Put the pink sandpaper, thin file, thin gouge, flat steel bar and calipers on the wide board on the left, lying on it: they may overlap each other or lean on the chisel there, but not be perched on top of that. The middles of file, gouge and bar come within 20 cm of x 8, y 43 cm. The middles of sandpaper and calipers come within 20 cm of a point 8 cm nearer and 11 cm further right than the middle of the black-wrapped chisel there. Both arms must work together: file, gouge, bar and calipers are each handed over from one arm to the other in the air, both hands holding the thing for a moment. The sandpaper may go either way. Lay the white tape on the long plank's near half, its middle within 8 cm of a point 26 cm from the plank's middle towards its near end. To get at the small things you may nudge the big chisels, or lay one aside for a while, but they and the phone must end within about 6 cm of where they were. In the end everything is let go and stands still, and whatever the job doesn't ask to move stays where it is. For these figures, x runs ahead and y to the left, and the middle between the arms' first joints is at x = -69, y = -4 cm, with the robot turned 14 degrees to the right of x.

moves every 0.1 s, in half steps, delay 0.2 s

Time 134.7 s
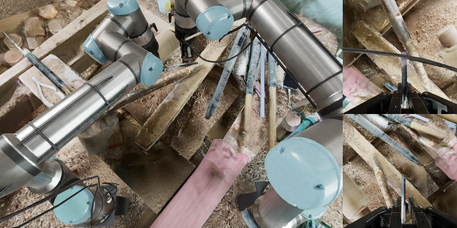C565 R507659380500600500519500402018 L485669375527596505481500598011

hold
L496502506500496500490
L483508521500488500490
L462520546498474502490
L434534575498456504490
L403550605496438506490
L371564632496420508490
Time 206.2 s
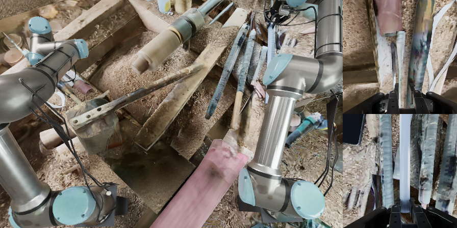C565 R627711477500600500402499521019 L336721420465593509440485422023

R498506500
R500506498
R500506498
R500508498
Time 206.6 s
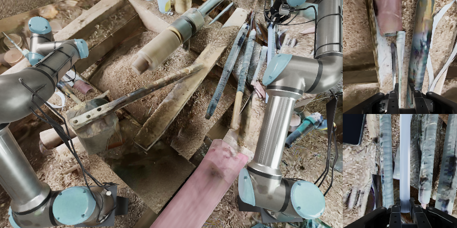C565 R627711477500600500402500521019 L336721420465593509440485422023

R500506498
R500506500
R500504500
R500504500
R492504500500502500490
R468504494500504502490
R430502488500508502490
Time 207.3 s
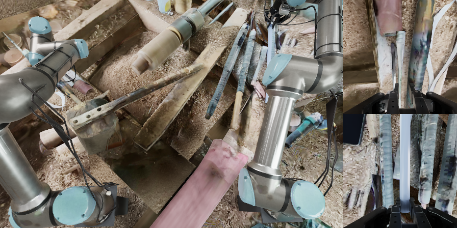C565 R627711477500600500402500521019 L336721420465593509440485422023

R387494478500512502490
R342486466502518502490
R302486448500522502490
R270486424500528502490
